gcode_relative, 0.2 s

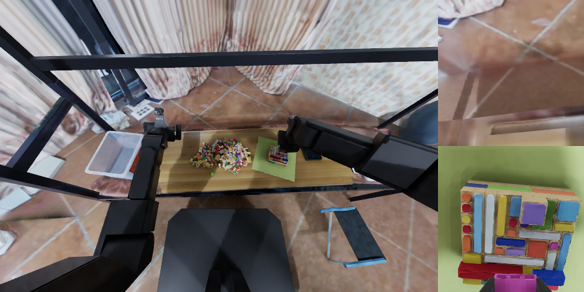R 508 -254 82, 0 0 -100, -23 -97 0, 22. L 616 265 118, 86 8 -51, 1 -99 -14, 99. Base. Camera 220 24 622, 50 0 -87, 0 -100 -1

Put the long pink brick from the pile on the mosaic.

T1 G91 G1 X-1.5 Y-9.1 Z-1.3 A0.4 B-0.3 C0.1 S0.0
